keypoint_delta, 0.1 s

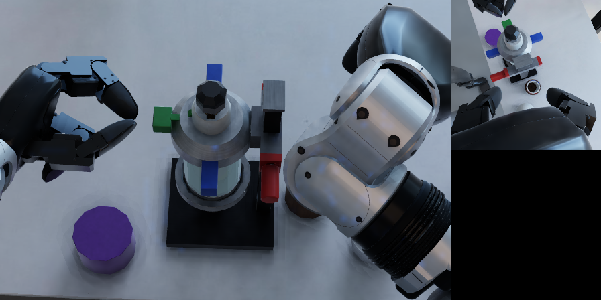R 92 618 366, -40 90 18, 38 -1 92, 59, tips -17 40 128, -19 110 126, -50 35 57. L -79 691 386, 98 18 -4, 4 2 100, 5, tips 3 75 122, 5 86 128, 44 38 56. Camera 863, 0 89 46, 100 0 0

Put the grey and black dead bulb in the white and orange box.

R457475513509500509490503477t501506500i501495500 L500500500500500495500500504t500500500i500501500
